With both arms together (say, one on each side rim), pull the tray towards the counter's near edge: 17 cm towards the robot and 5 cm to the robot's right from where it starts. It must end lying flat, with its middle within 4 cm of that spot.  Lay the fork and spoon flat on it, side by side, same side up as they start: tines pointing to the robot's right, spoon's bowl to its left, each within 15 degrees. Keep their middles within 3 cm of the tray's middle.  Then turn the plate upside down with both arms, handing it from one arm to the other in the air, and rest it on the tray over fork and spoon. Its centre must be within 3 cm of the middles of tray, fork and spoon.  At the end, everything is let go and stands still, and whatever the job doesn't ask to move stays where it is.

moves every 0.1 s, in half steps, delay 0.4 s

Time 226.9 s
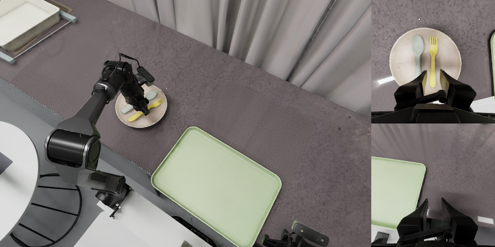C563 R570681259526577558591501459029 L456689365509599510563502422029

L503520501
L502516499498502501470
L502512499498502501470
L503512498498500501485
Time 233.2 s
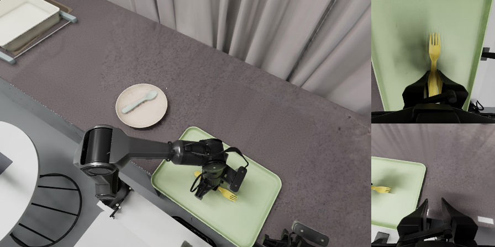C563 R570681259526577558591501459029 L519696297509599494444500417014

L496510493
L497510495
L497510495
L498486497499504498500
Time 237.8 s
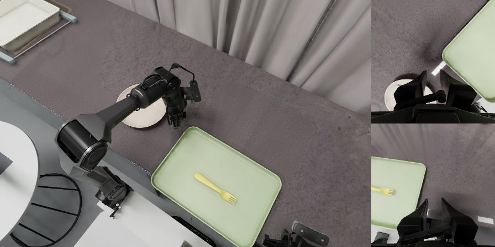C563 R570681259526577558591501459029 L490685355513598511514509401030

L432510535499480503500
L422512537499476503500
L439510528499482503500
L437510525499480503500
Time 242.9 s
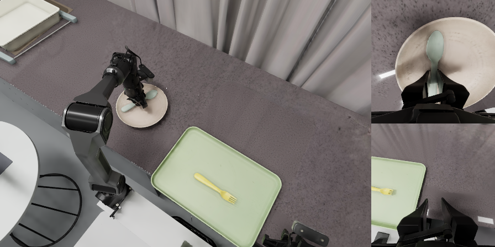C563 R570681259526577558591501459029 L450700376499600500561501420016

L498462497513500498490
L498480497506500498490
L498490497
L499492498
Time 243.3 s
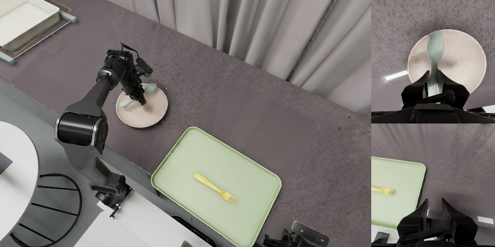C563 R570681259526577558591501459029 L451690377502599513561509421016

L497492499
L497492499
L500492500
L500496500
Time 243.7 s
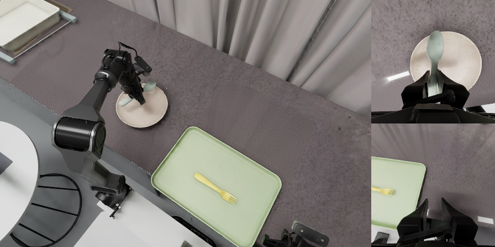C563 R570681259526577558591501459029 L451687376502599515561511421016

hold
hold
hold
hold
L519496500502494496490
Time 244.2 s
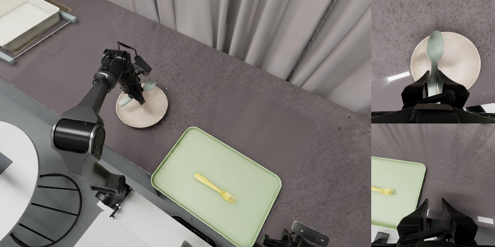C563 R570681259526577558591501459029 L451686376502599516561511421016

L537494497502484492490
L561490491500472486490
L580488488500464481490
L562490492500470486490
L564488489499468484490
L572486486498466482490
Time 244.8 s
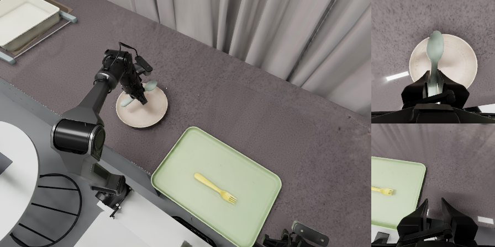C563 R570681259526577558591501459029 L453686375503599516564510424016

L560488489499472484490
L565488486496470483490
L573488480495466482490
L559490485496472486490
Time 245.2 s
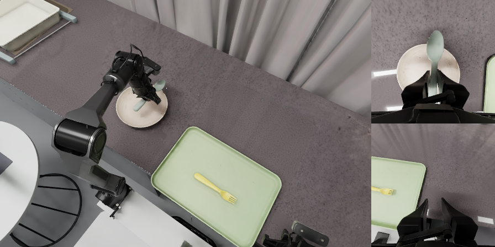C563 R570681259526577558591501459029 L464685372508598515577504436016

L563492480493468486490
L570492475492464484490
L558492479493472486490
L562494474490470485490
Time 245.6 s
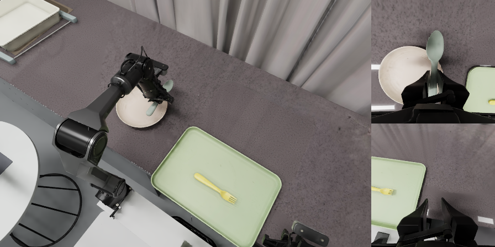C563 R570681259526577558591501459029 L474685368513598514586496450016

L570496468487466484490
L558496476490472488490
L561498469488470489490
L567500463485466488490
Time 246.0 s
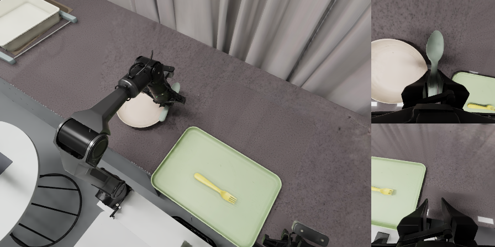C563 R570681259526577558591501459029 L483684364517598512593488465016

L556502468487472492490
L558504464485470491490
L562504456482468490490
L552504466486472493490
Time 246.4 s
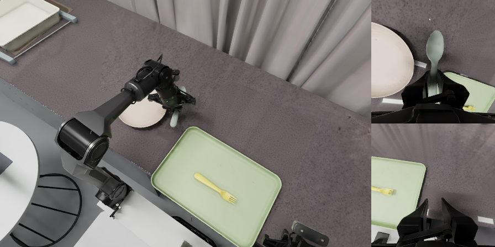C563 R570681259526577558591501459029 L492683358521597509596481481016

L555504459483470492490
L559504451479466494490
L550504460482472495490
L550504455481470496490
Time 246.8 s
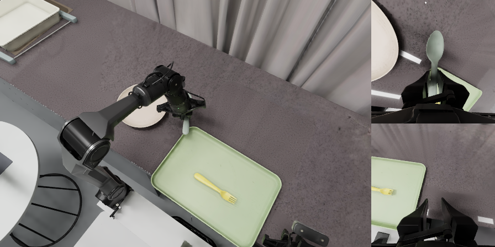C563 R570681259526577558591501459029 L500684351523597504597477499016

L552504444479468497490
L544504454482474498490
L544504447480472499490
L549504439477468498490
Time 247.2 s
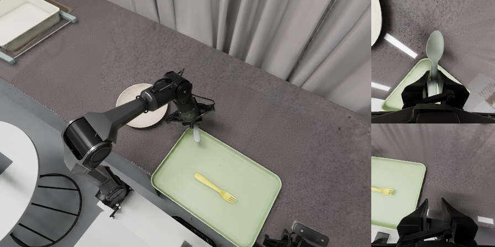C563 R570681259526577558591501459029 L507684343525597499596475516016

L541504449480472499490
L541504442479470502490
L542504434478468503490
L536502445481474500490
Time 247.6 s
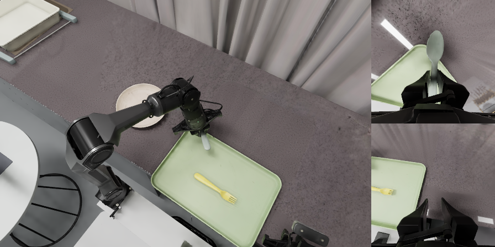C563 R570681259526577558591501459029 L513685335526596494592477533016

L534502439478470503490
L535502429477468505490
L530504440480472506490
L529506435478470507490
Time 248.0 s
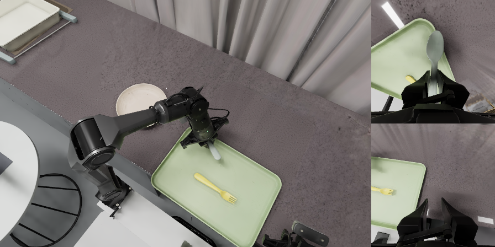C563 R570681259526577558591501459029 L518685325526596489586482549016

L528510426475468509490
L524508439480474506490
L522526442479474509490
L519544442478472514490
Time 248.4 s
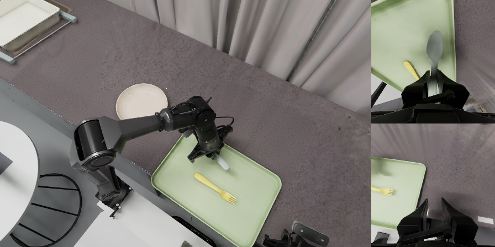C563 R570681259526577558591501459029 L522685316525595484578490562016

L513562451481476518490
L506568462482480517490
L502556477489488512490
L502542484491490508490
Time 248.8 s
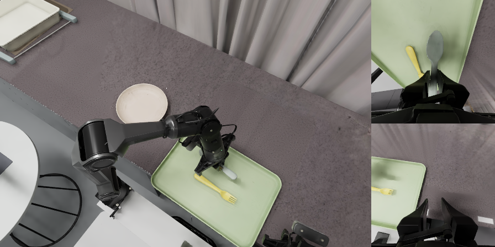C563 R570681259526577558591501459029 L526687307525595479568498573016

L501524487494494506514
L498522487494496506513
L497520485494496506510
L497510485494496506500
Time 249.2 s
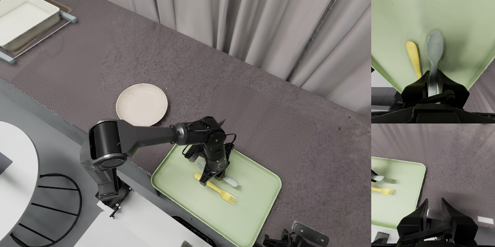C563 R570681259526577558591501459029 L527696303521595475561507579016

L498506487494496506500
L498506487494498506500
L499482491498498501500
L498456497501500497500
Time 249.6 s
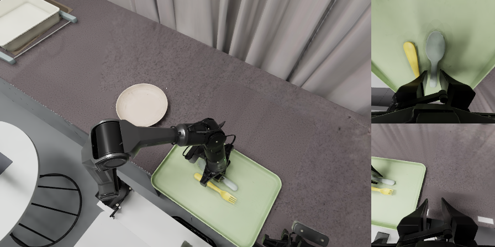C563 R570681259526577558591501459029 L527698303520595475560508579028

L495434503501500494500
L492422506503500493500
L492442506
L493466507
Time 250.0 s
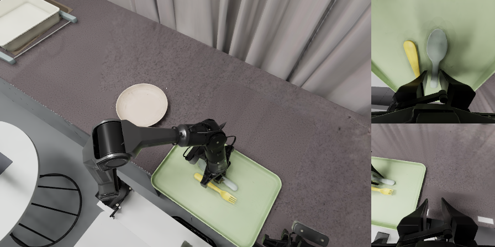C563 R570681259526577558591501459029 L527698302520595474560509579028

L496484508
L496488508503494501500
L498488508503494501500
L498488508503494501500
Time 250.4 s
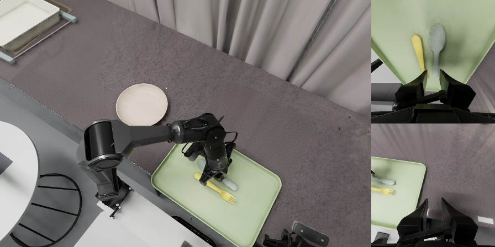C563 R570681259526577558591501459029 L527690302523594473563507577028

L497490507
L498494504
hold
hold
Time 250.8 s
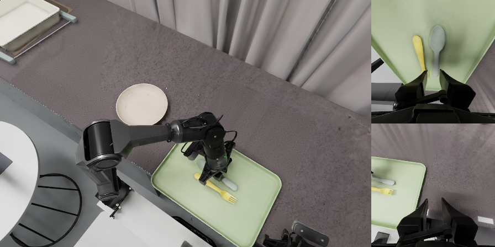C563 R570681259526577558591501459029 L527689302523594474563507578028

hold
hold
L504514502497496502500
L507530503496492505500
